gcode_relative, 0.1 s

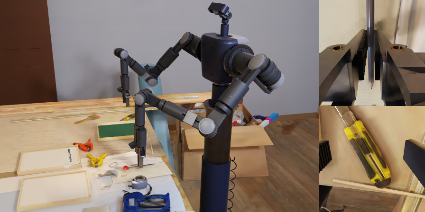R 458 -411 95, -1 2 -100, 0 -100 -2, 74. L 569 259 31, 1 -1 -100, 1 -100 1, 7. Camera 992 1673 868, -32 -88 -34, -94 35 0

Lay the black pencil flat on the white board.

T2 G91 G1 X-0.4 Y0.1 Z-1.0 A0.0 B0.0 C0.0 S3.1
